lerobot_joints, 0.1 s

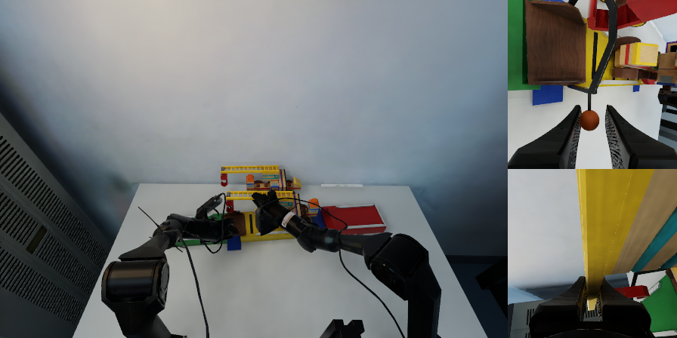R joints 40 115 -65 -6 -42 -83, 416 88 192, 70 71 -9, -12 -1 -99, 10. L joints 4 94 -47 -68 47 38, 335 169 108, 34 -62 -71, 11 -72 69, 24. Camera -112 80 872, 70 2 -72, 1 -100 -1
{"right_j1.pos": 40.2, "right_j2.pos": 115.3, "right_j3.pos": -64.5, "right_j4.pos": -6.1, "right_j5.pos": -42.1, "right_j6.pos": -82.6, "right_grip.pos": 10, "left_j1.pos": 4.0, "left_j2.pos": 94.2, "left_j3.pos": -46.6, "left_j4.pos": -68.1, "left_j5.pos": 46.8, "left_j6.pos": 38.1, "left_grip.pos": 24}

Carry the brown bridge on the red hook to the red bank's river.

{"right_j1.pos": 40.6, "right_j2.pos": 114.5, "right_j3.pos": -63.1, "right_j4.pos": -5.1, "right_j5.pos": -42.7, "right_j6.pos": -83.1, "right_grip.pos": 7, "left_j1.pos": 3.2, "left_j2.pos": 94.1, "left_j3.pos": -46.9, "left_j4.pos": -68.6, "left_j5.pos": 45.8, "left_j6.pos": 37.8, "left_grip.pos": 24}
